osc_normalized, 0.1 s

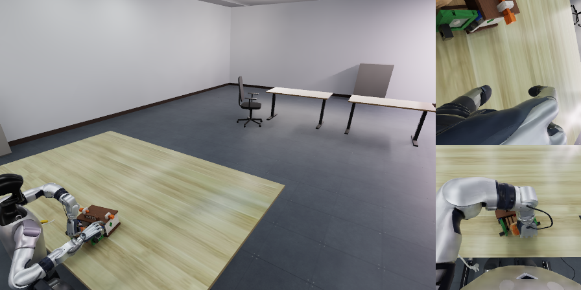R 243 -251 215, 73 29 -62, 68 -20 70, 41, tips -2 69 136, 0 124 134, -12 81 87, -26 81 86, -39 85 77. L 222 -30 100, 52 13 -84, -81 -24 -54, 49, tips -1 68 136, -2 131 135, 12 82 88, 27 82 88, 40 85 79. Camera -206 -1270 1109, 76 50 -41, 55 -84 0

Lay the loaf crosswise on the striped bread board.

[0.000, 0.000, 0.000, 0.000, 0.000, 0.000, 0.03, 0.000, 0.000, 0.000, 0.000, 0.000, 0.000, 0.000, 0.000, 0.000, 0.000, 0.000, 0.000, 0.000, 0.000, 0.000, 0.000, 0.000, 0.000, 0.000, 0.000, 0.000, 0.95, 0.000, 0.000, 0.000, 0.000, 0.000, 0.000, 0.000, 0.000, 0.000, 0.000, 0.000, 0.000, 0.000, 0.000, 0.000]
